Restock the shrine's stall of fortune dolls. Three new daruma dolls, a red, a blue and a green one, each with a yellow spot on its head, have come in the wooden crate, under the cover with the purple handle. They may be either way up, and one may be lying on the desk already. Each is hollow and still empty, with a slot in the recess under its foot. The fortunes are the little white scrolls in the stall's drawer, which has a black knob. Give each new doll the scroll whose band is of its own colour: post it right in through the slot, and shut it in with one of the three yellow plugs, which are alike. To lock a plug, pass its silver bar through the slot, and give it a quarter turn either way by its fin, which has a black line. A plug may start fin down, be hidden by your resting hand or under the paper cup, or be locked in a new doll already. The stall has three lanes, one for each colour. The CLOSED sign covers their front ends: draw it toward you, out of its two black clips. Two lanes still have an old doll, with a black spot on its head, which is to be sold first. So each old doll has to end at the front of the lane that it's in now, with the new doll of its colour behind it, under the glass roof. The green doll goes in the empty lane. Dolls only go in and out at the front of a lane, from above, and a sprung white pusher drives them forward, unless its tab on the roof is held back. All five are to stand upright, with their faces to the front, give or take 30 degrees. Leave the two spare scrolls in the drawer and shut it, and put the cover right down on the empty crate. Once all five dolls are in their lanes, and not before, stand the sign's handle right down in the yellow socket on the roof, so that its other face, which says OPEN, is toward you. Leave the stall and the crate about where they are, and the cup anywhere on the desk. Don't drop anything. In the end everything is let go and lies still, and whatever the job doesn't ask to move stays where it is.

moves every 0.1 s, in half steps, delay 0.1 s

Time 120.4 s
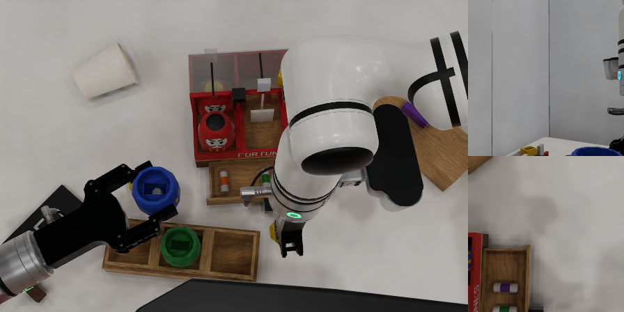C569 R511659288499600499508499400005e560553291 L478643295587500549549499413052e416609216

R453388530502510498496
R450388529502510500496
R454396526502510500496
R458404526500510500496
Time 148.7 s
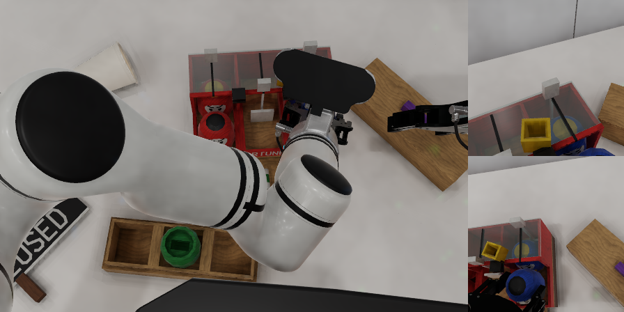C569 R554645315474592529596526505059e618559260 L527666329518577561594503467052e472567277

L502514498
L500514498
L502516498
L502516498
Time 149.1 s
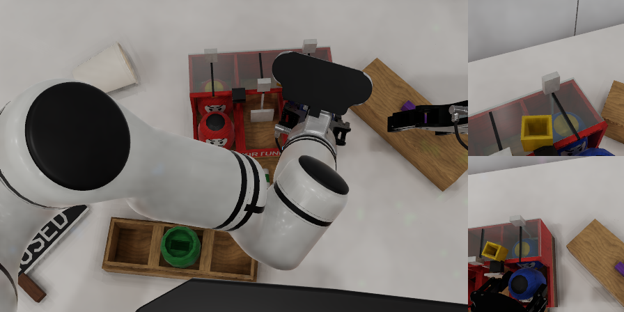C569 R554645315474592529596526505059e618559260 L527668330518577561594504467052e473569276

L502516496
L502516496
L502514496
L502510496
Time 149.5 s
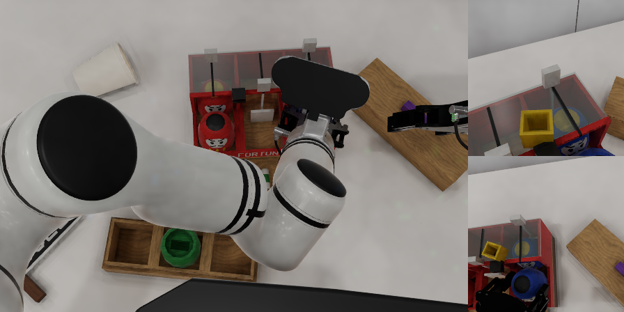C569 R554645315474592529596526505059e618559260 L527671330518577561594504467052e473570276

L502508496
L502506496
L500500500
hold
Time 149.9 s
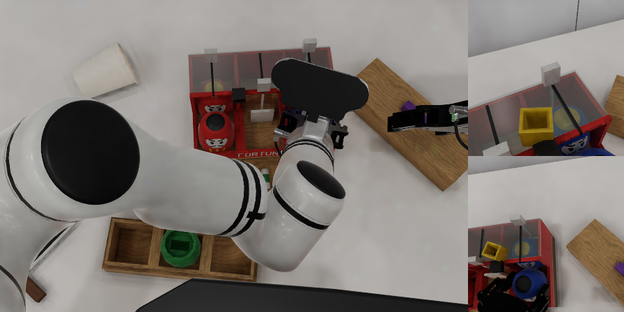C569 R554645315474592529596526505059e618559260 L527671330518577561594504467052e473571276

hold
hold
hold
L500502498500500500514
L500502498500500500507
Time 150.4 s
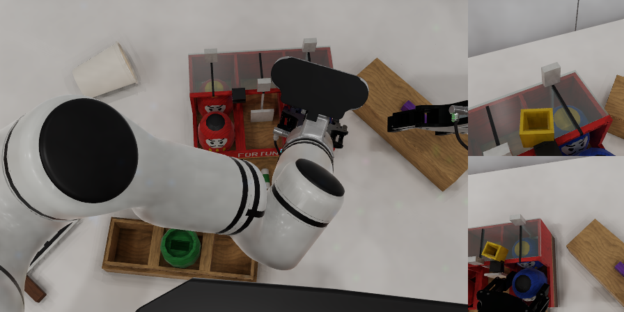C569 R554645315474592529596526505059e618559260 L527671330518577561594504467053e473571276

L500502498500500500505
L502502498
hold
hold
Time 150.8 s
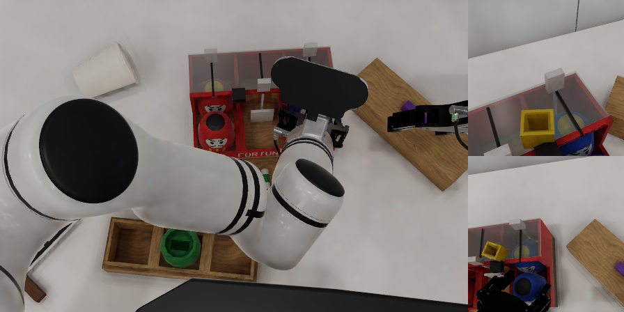C569 R554645315474592529596526505059e618559260 L527671330518577561594504467059e473571276

L499490490
L496480482
L494458474
L491444467
